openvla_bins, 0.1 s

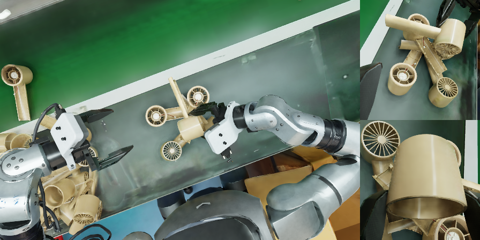R 44 10 569, -74 14 66, -46 -82 -33, 57. L -122 21 472, 80 -34 48, 52 81 -29, 82. Camera 699, 0 0 -100

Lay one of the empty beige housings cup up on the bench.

129 127 128 130 130 127 115 130 127 130 129 126 131 255
